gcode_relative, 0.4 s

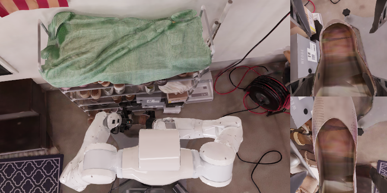R 273 54 -38, 33 49 -81, -94 10 -33, 86. L 284 125 -48, 19 -50 -85, -94 15 -30, 63. Camera -39 48 1362, 32 0 -95, 0 -100 1

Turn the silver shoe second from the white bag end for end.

T1 G91 G1 X8.2 Y10.9 Z-17.8 A0.0 B0.0 C0.0 S87.1
T2 G91 G1 X-0.1 Y-0.5 Z0.1 A0.0 B0.0 C0.0 S23.3
